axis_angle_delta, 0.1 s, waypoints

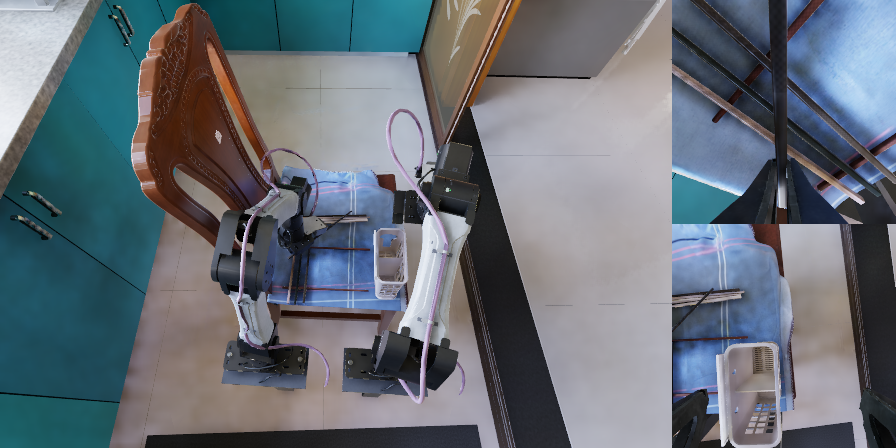R 282 -201 311, 46 -1 -89, -3 -100 0, 90. L 289 105 58, -10 1 -100, -71 -70 6, 5. Camera -140 -36 970, 50 3 -87, 6 -100 0

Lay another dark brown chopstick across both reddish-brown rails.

right position: 0.0 0.0 0.0
left position: -4.3 -1.9 0.7; rotation: 0.07 -0.11 0.99 20.7; gripper: 0.0
